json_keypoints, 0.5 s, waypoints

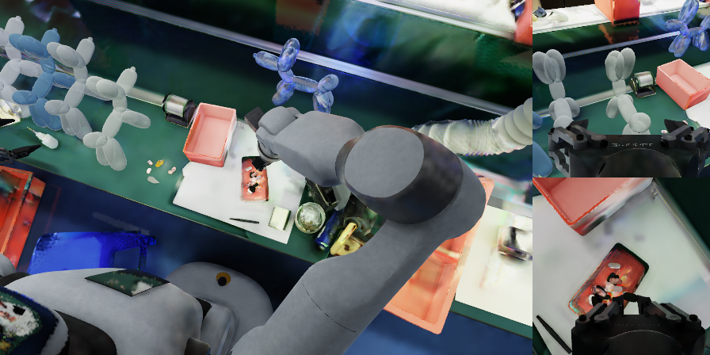R 466 -80 94, 9 15 -98, 84 -54 -1, 19. L 296 463 275, 75 -29 -60, -37 -93 -2, 102. Camera 144 -198 966, 31 11 -94, 33 -95 0
{"right": {"points": [455.4, -98.1, 212.4, 450.1, -69.2, 94.5, 482.5, -90.1, 94.2]}, "left": {"points": [205.8, 498.1, 347.0, 273.1, 406.9, 274.4, 318.3, 520.0, 276.5]}}

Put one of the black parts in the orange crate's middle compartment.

{"right": {"points": [451.1, -119.0, 227.8, 447.0, -93.1, 109.4, 476.3, -111.3, 109.4]}}
